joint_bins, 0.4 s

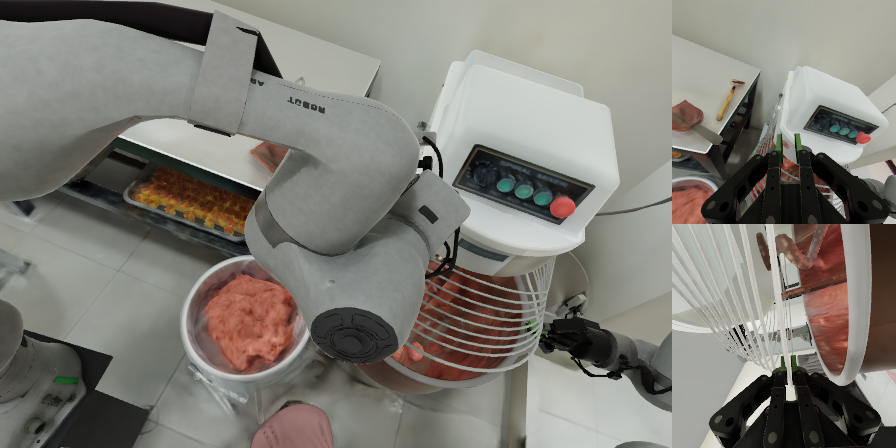R joints 80 -68 -125 -130 14 103 -32, 359 -474 697, -4 100 8, -19 7 -98, 10. L joints 9 6 -81 -115 85 122 -132, 386 -89 1009, 91 -17 -38, 0 -91 41, 22. Camera -14 7 1423, 56 0 -83, 24 -96 16

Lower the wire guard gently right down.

128 128 128 128 128 128 128 0 39 184 183 173 185 69 116 63
